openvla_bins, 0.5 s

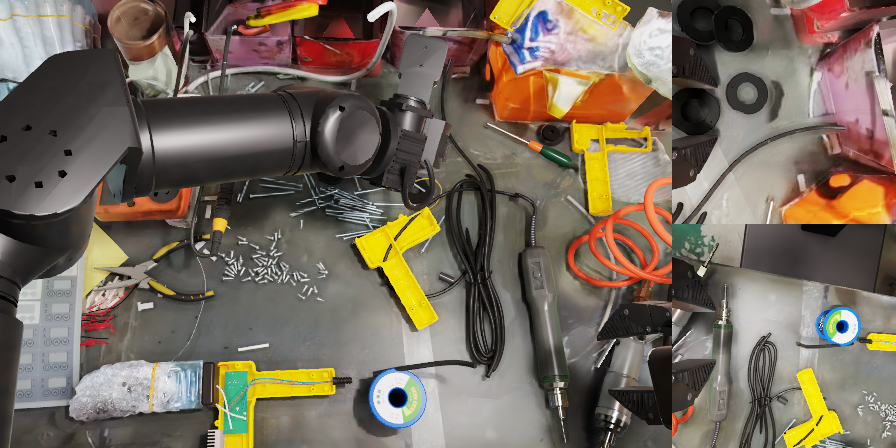R 269 131 532, -20 27 94, -11 -96 26, 44. L 111 -115 826, 13 -9 99, 96 27 -10, 44. Camera 749, 0 -35 -94

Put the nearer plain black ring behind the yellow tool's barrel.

128 128 128 128 128 128 104 125 130 111 128 128 128 0
